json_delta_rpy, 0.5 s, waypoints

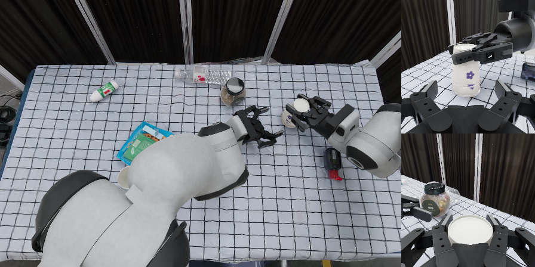R 665 -334 98, 72 66 -21, 68 -74 0, 51. L 606 -262 76, 44 -87 -21, -89 -45 0, 85. Camera 261 -35 858, 35 2 -94, 3 -100 -1

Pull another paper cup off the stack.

{"right": {"position": {"x": -2.4, "y": 1.5, "z": 34.0}, "rotation": {"roll": -0.1, "pitch": 0.1, "yaw": -0.1}}, "left": {"position": {"x": -0.1, "y": -0.1, "z": 0.1}, "rotation": {"roll": -0.1, "pitch": 0.0, "yaw": 0.0}}}
